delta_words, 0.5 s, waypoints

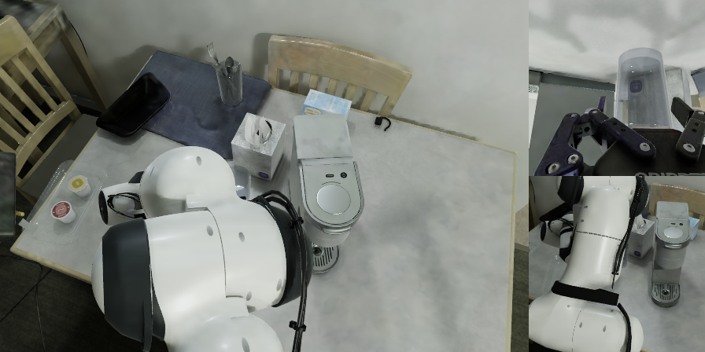R -78 878 493, 71 55 43, -53 1 85, 89. Camera 946, 0 86 51, 100 0 0

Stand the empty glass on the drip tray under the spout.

R right 8 down 8 away 10 ccw 1 close 1
